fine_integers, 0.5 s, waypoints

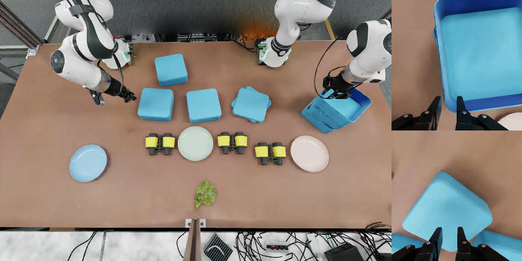R 370 -316 189, -21 30 -93, -82 -58 0, 24. L 377 665 205, -10 18 -98, 84 55 1, 24. Camera 823 19 936, -33 -1 -94, 0 100 -1
37034,-31573,18865,-26023,13453,4849,2399,37682,66475,20538,-14028,-26080,-1632,2389

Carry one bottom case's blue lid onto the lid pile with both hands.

31108,-31190,18413,-28907,8752,4316,2414,43530,60543,22644,-19908,-22184,-2071,2362
